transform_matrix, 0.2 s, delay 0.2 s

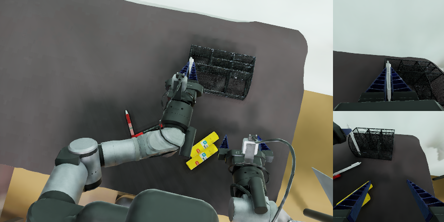R 335 -216 90, 79 14 -60, 18 -98 1, 103. L 533 1 119, 98 -3 -19, 0 -99 16, 13. Camera 191 5 1278, 15 3 -99, 22 -98 0
right matrix: 0.594 0.175 0.785 0.335 0.111 -0.984 0.136 -0.216 0.797 0.007 -0.604 0.090; gripper: 0.103
left matrix: 0.189 -0.004 0.982 0.533 0.158 -0.987 -0.035 0.001 0.969 0.161 -0.186 0.119; gripper: 0.013

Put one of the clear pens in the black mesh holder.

left matrix: 0.190 -0.004 0.982 0.533 0.158 -0.987 -0.035 0.001 0.969 0.162 -0.187 0.118; gripper: 0.028
